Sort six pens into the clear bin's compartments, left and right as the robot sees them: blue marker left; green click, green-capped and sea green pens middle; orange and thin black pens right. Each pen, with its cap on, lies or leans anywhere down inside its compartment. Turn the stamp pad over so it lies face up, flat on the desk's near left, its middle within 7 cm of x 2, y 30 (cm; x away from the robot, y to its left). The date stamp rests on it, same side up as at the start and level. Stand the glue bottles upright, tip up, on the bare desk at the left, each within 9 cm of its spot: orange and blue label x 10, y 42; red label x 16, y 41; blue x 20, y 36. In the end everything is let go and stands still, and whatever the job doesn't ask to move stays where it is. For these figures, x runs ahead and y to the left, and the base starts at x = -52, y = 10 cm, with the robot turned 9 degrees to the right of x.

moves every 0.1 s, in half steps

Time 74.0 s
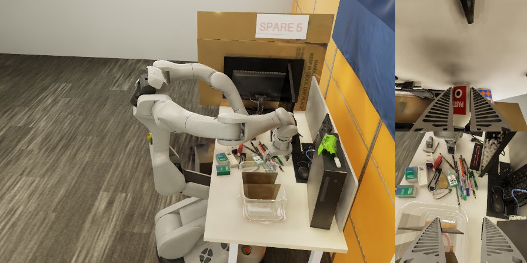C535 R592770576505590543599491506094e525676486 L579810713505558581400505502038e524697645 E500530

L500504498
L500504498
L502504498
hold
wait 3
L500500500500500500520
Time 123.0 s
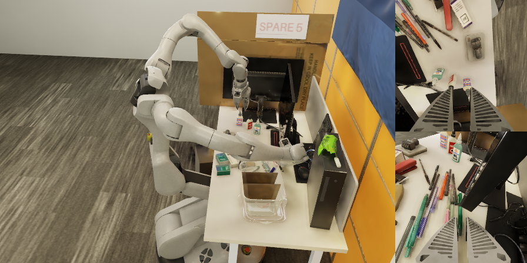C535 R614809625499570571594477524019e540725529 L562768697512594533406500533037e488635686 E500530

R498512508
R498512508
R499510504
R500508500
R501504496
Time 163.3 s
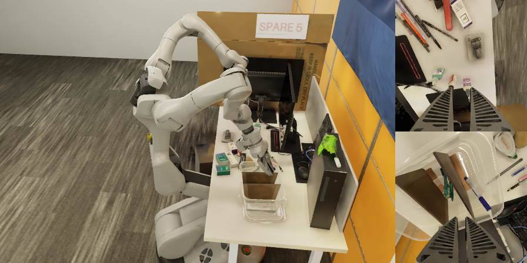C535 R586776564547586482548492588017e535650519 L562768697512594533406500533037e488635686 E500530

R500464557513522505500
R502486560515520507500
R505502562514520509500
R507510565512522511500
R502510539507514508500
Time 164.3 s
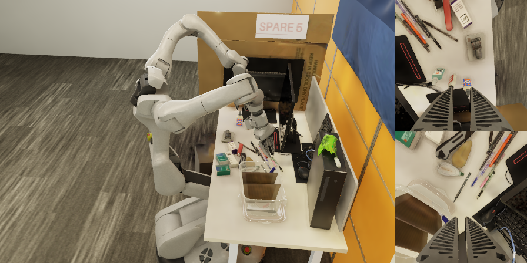C535 R590775594533594489572482567017e543662532 L562768697512594533406500533037e488635686 E500530

R501510562512516509500
R504512570514518509500e517548536
R500510541509514508500
R500514541507514508500
R504512560510518508500
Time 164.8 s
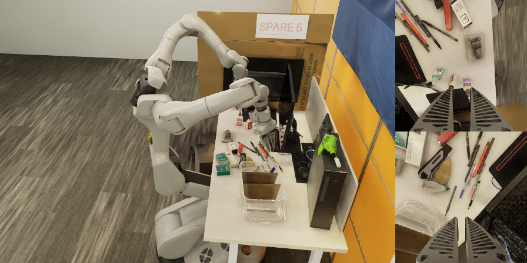C535 R593776609526596495582480554017e546670540 L562768697512594533406500533037e488635686 E500530

R501516572512520511500
R497512544509512508500
R497524542509512506500
R501534553511518506500
R501542562510522508500
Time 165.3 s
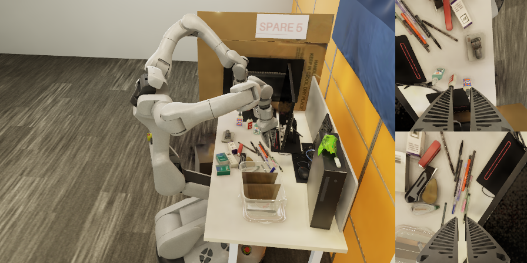C535 R595781622521598501590480540017e547680550 L562768697512594533406500533037e488635686 E500530

R496528540507514508500
R494540529505512505500
R497556532507516506500
R495566532507516506500
R493546523505512505500
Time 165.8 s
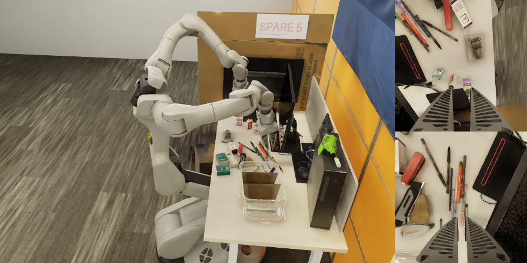C535 R596793630519598504594481527017e545692559 L562768697512594533406500533037e488635686 E500530

R493540515503506505500
R498538512502504502500
R498536512
R500530510502502500500
R500524508
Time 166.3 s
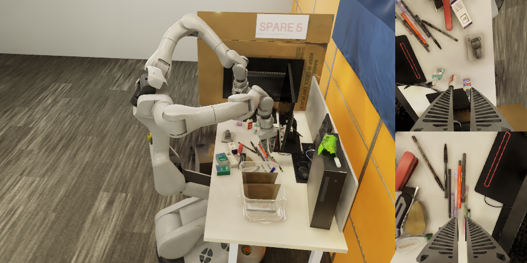C535 R597801632518598504595482523017e543699562 L562768697512594533406500533037e488635686 E500530

R499518506
R498514508502500502500
R501514506
R499514504
R497514503500502500500
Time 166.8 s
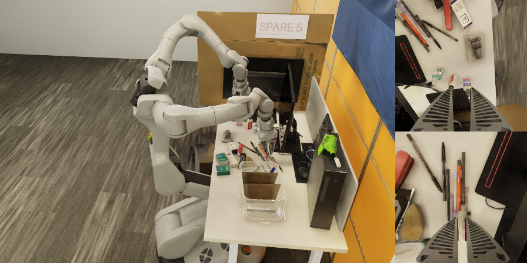C535 R597804633518598505596482522017e542702563 L562768697512594533406500533037e488635686 E500530

R497514503
R495508503
hold
hold
hold
R502512500502500502493
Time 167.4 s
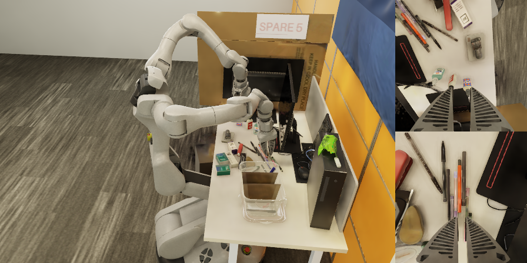C535 R597806633518598504596482522014e542703564 L562768697512594533406500533037e488635686 E500530

R504520499502500502493
R502524498500500500495
R500520498
R500514500
R502512500
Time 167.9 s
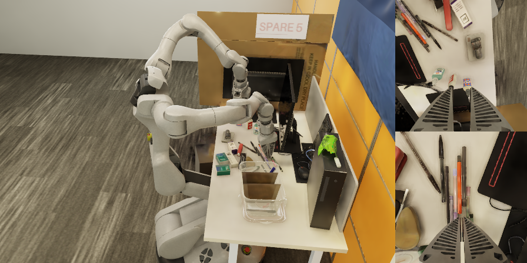C535 R598810633517598504596482521003e541706565 L562768697512594533406500533037e488635686 E500530

R502512502
R504512501
R498508500
R492506498
R492504498
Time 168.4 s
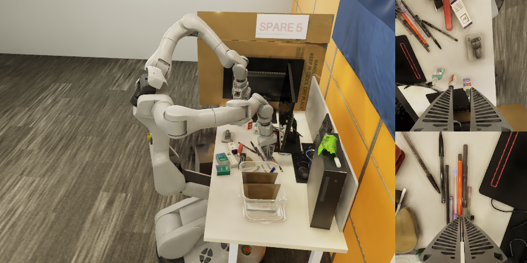C535 R598812633518598504596481522003e541707565 L562768697512594533406500533037e488635686 E500530

R494502499
R496500501
R496500501
R496500501
R496500501
R496500501
hold
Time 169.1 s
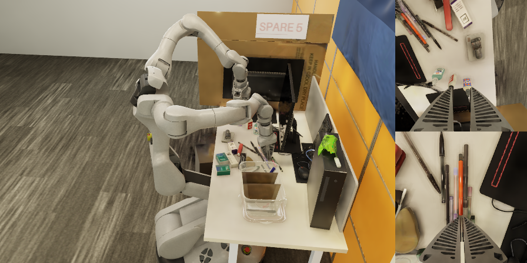C535 R597812633518598505596482522003e541707565 L562768697512594533406500533037e488635686 E500530

hold
hold
R498500500502500500512
R498500500502500500512
R502500498500500500507
hold
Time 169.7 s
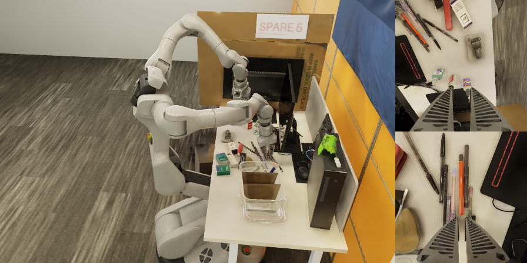C535 R597812633517598505596482521015e541707564 L562768697512594533406500533037e488635686 E500530

hold
hold
R501500504
R498500508
R497502514
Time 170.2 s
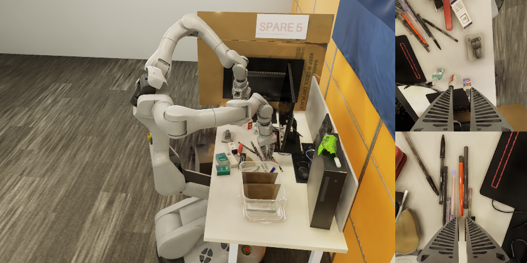C535 R597812634517598505596482521015e541707565 L562768697512594533406500533037e488635686 E500530

R497504514
R498504512
R498502512
R497502514
R497502514
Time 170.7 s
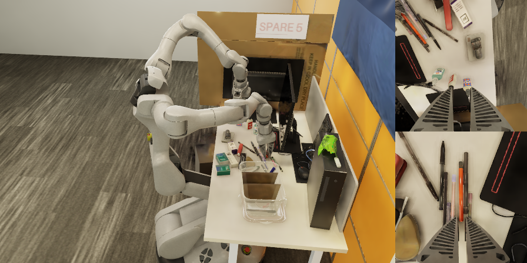C535 R596812637517598505596482521015e539708568 L562768697512594533406500533037e488635686 E500530

R498502508
hold
hold
hold
hold
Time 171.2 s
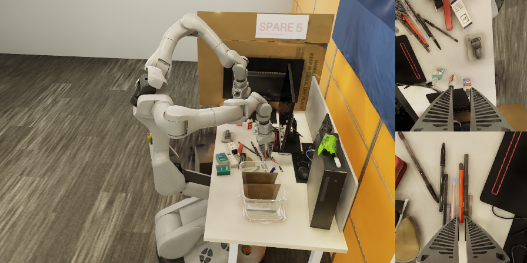C535 R596812638517598505596482521015e538709569 L562768697512594533406500533037e488635686 E500530

hold
R500500500500498500494
R500500500500498500494
R500500500500500500492
R502500498500500500493
R502500498500500500493
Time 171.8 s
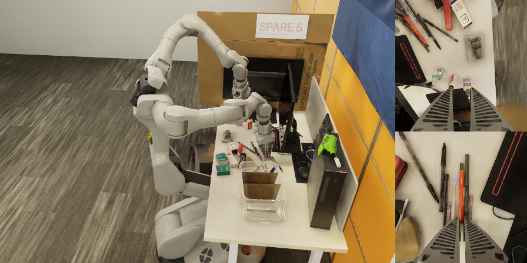C535 R596813638517598505596482522008e539708569 L562768697512594533406500533037e488635686 E500530

R502500500500500500495
R502500500500500500495
R498476500
R494454499
R493428494
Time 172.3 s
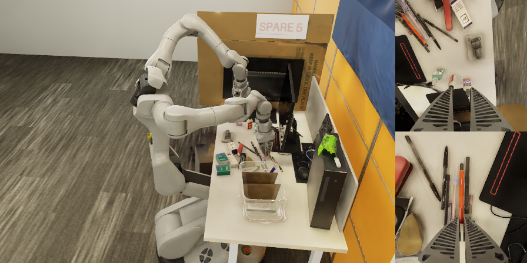C535 R595808637517598505596482523008e540705568 L562768697512594533406500533037e488635686 E500530

R490416492
R497442493
R503474497
R500492502
R499494504
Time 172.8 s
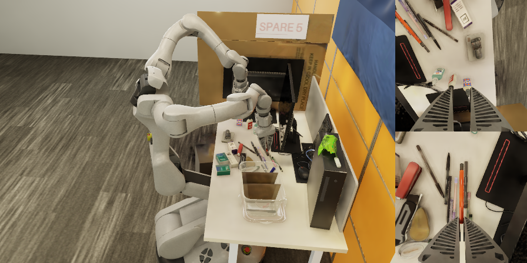C535 R594799636517598505596482523008e543699564 L562768697512594533406500533037e488635686 E500530

R499494504
R499494504
R500496502
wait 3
R501462474504490501492
R503428446505480503492
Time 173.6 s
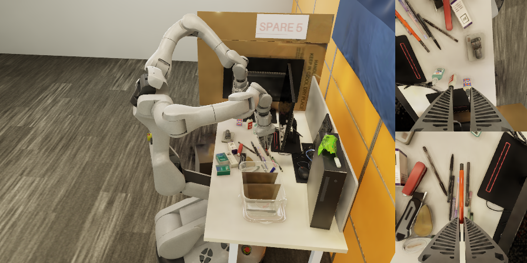C535 R593795633515599507595483527008e544694558 L562768697512594533406500533037e488635686 E500530

R515408432507476504492
R513408427507474504492
R513414419506474501492
R510422412502474500492
R507444418498478500492
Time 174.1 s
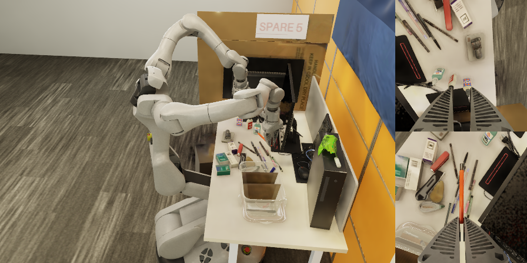C535 R594775614510599514587485546008e547678532 L562768697512594533406500533037e488635686 E500530

R504462425494482499492e487474434
R499472428492482498492
R499486457496488499492
R500492453494490499492
R496498434488486499492
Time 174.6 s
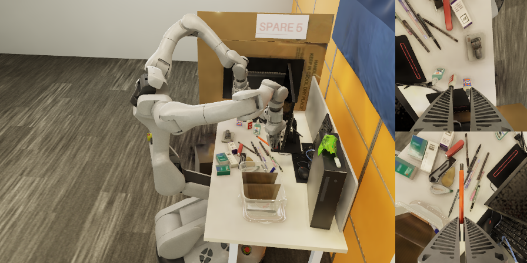C535 R594769600509599509581487557008e545672521 L562768697512594533406500533037e488635686 E500530

R493494425488484499492
R495494454492488498492
R496496452492488498492e486470479
R494500433488486498492e481464474
R496490432488484498493
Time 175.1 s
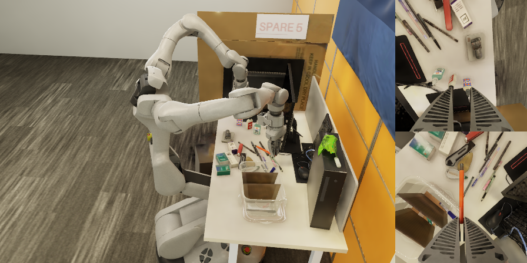C535 R593769584510599501574492567008e541666513 L562768697512594533406500533037e488635686 E500530

R500492459492488498493
R495496454492490498493
R492500433488486498493
R491498425486484499493e473466472
R495498456492490500493e482464490
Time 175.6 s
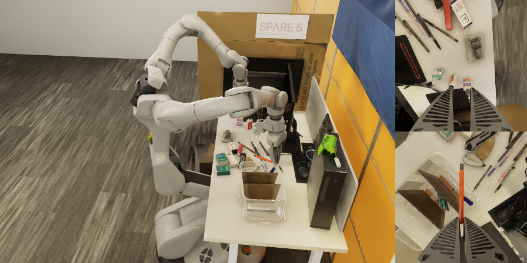C535 R592768570512599493567498574008e536662507 L562768697512594533406500533037e488635686 E500530

R498490463493488496493
R492494439488484498493
R491496427486482499493
R493498456492490500493
R493498454492490498493e477470491
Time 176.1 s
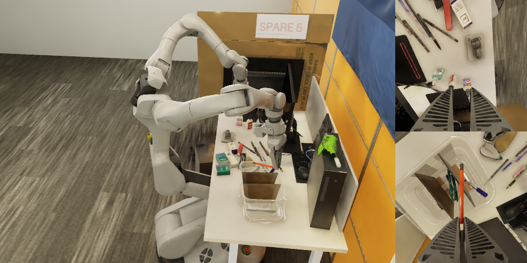C535 R591767557514598486559503581008e532657502 L562768697512594533406500533037e488635686 E500530

R492498433488486498493e470462486
R496488432486482497493
R498492461492488498493
R493498456492490500493
R492500433488486499493e473478482
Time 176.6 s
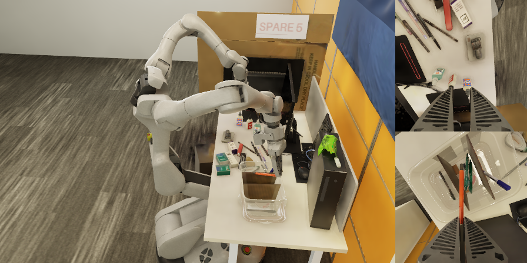C535 R590766543518596479550510586008e526652498 L562768697512594533406500533037e488635686 E500530

R490500424486484499493e468476479
R496494460492488498493
R492518470495490495493
R489544457492490490493
R486542460494492491493
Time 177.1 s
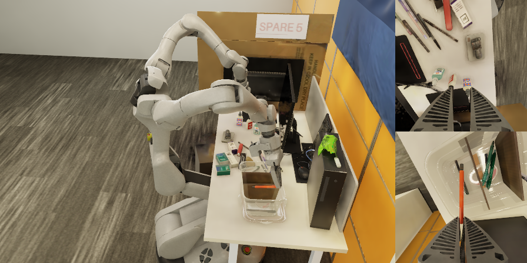C535 R588771530525593473542514590008e521650494 L562768697512594533406500533037e488635686 E500530

R488548489500498490493e499530477
R490562508502502488493e512546480
R483566511504502491493
R484560509503502495493
R487554505503502497493
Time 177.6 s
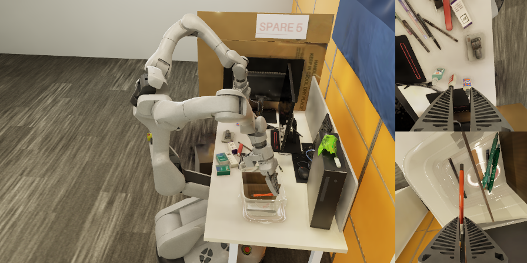C535 R587783532534591475545508589008e523657491 L562768697512594533406500533037e488635686 E500530

R489546504501500496493e512544490
R489538504501500496493e509544488
R485534503
R490526500
R496522501
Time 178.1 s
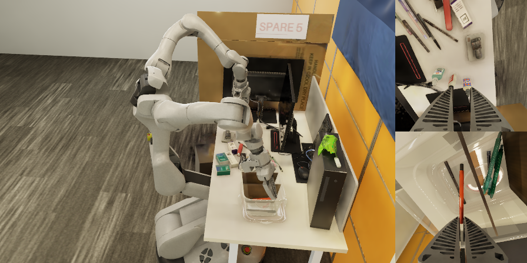C535 R586790532536590475545506589008e526664490 L562768697512594533406500533037e488635686 E500530

R498520502e504528491
R500518502e502530490
R493522496
R495518497
R498512498
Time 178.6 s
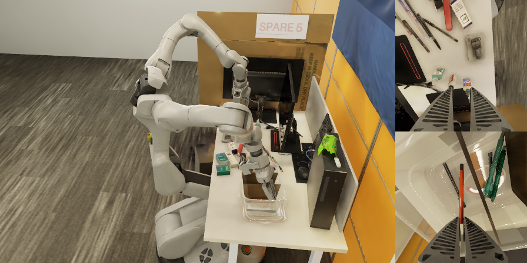C535 R585793533536590475545506589008e526668489 L562768697512594533406500533037e488635686 E500530

R500508500
R500506500e499512494
Re497512493
R497506497
R496504499
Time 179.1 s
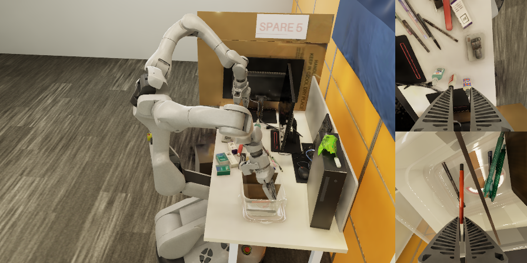C535 R586793533536590476545506589008e526670489 L562768697512594533406500533037e488635686 E500530

R496504499
R496504499
hold
hold
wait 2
R500500500500500500514
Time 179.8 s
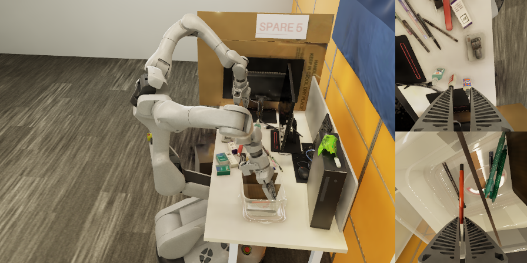C535 R586794533536590476545506589008e526670489 L562768697512594533406500533037e488635686 E500530

R500500500500500500506
hold
hold
hold
hold
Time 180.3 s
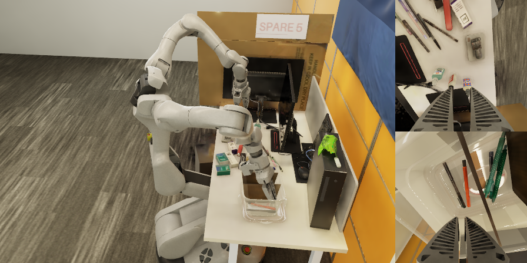C535 R586794533536590476545506589014e526669489 L562768697512594533406500533037e488635686 E500530

hold
R493464505
R486430509
R489410512
R492406510
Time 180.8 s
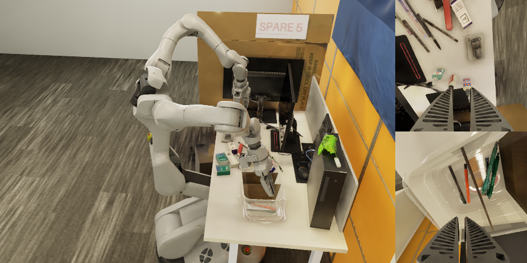C535 R582782534535590475545507589014e522664487 L562768697512594533406500533037e488635686 E500530

R496404511
R498404512
R500440508e478460499
R503476505e491474504
R502494498
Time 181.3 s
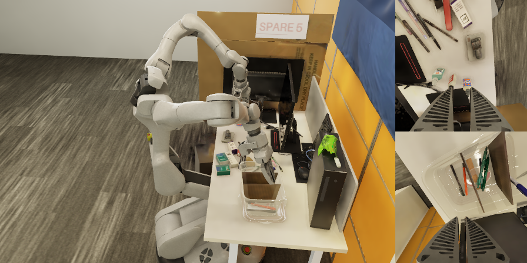C535 R582767536536590476545506589014e517657485 L562768697512594533406500533037e488635686 E500530

hold
hold
hold
hold
hold
hold
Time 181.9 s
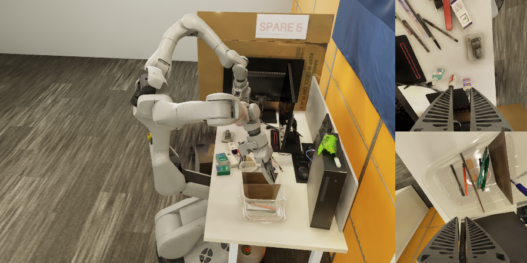C535 R581767535536590476545506589014e517657485 L562768697512594533406500533037e488635686 E500530

hold
hold
hold
hold
hold
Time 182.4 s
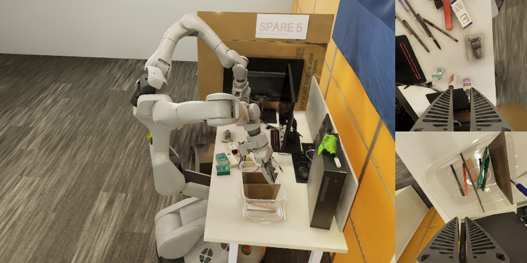C535 R581767535536590476545506589014e517657485 L562768697512594533406500533037e488635686 E500530

hold
hold
hold
hold
hold
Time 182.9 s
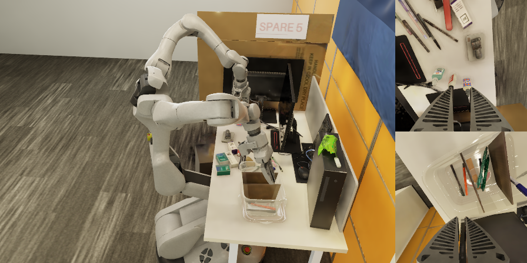C535 R581767535536590476545506589014e517657485 L562768697512594533406500533037e488635686 E500530

done
